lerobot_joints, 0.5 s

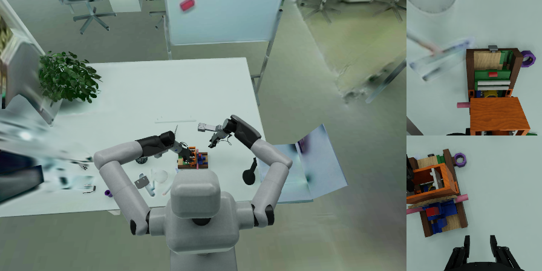R joints 71 36 -80 -77 28 47 54, 510 -87 113, 11 37 -92, 96 -29 0, 32. L joints -100 33 123 -90 118 -21 38, 412 36 120, -3 -50 -86, 100 -4 -1, 25. Camera -170 4 1345, 51 -3 -86, -6 -100 0
{"right_j1.pos": 71.5, "right_j2.pos": 36.3, "right_j3.pos": -80.2, "right_j4.pos": -76.5, "right_j5.pos": 27.7, "right_j6.pos": 46.6, "right_j7.pos": 53.6, "right_grip.pos": 46, "left_j1.pos": -100.2, "left_j2.pos": 33.4, "left_j3.pos": 123.4, "left_j4.pos": -90.1, "left_j5.pos": 117.5, "left_j6.pos": -20.9, "left_j7.pos": 38.0, "left_grip.pos": 36}

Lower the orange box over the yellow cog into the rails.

{"right_j1.pos": 71.5, "right_j2.pos": 36.3, "right_j3.pos": -80.2, "right_j4.pos": -76.5, "right_j5.pos": 27.7, "right_j6.pos": 46.6, "right_j7.pos": 53.6, "right_grip.pos": 47, "left_j1.pos": -98.4, "left_j2.pos": 32.7, "left_j3.pos": 123.8, "left_j4.pos": -89.0, "left_j5.pos": 117.8, "left_j6.pos": -19.9, "left_j7.pos": 37.1, "left_grip.pos": 0}
